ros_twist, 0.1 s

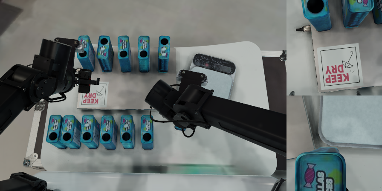R 244 -79 132, 39 -11 -92, -23 -97 2, 35. L 312 224 180, 46 -4 -89, -10 -100 -1, 51. Camera 0 1 872, 36 5 -93, 3 -100 -4

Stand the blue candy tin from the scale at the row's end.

right_twist: {linear: {x: -0.152, y: 0.123, z: -0.066}, angular: {x: 0.04, y: -0.03, z: 0.67}}
right_gripper: {position: 0.023}
left_twist: {linear: {x: 0.000, y: 0.000, z: 0.000}, angular: {x: 0.00, y: 0.00, z: 0.00}}
left_gripper: {position: 0.051}
